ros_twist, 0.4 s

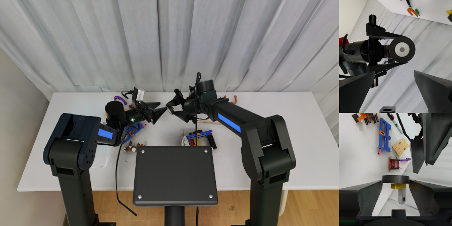R 457 12 175, 29 75 -60, 37 49 79, 48. L 444 51 208, 46 -88 -8, 71 42 -56, 66. Camera 21 13 852, 52 1 -85, 2 -100 0

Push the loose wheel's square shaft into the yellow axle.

right_twist: {linear: {x: -0.006, y: -0.003, z: 0.007}, angular: {x: 0.06, y: 0.14, z: -0.12}}
right_gripper: {position: 0.004}
left_twist: {linear: {x: 0.003, y: -0.010, z: -0.002}, angular: {x: 0.00, y: -0.01, z: -0.01}}
left_gripper: {position: 0.066}
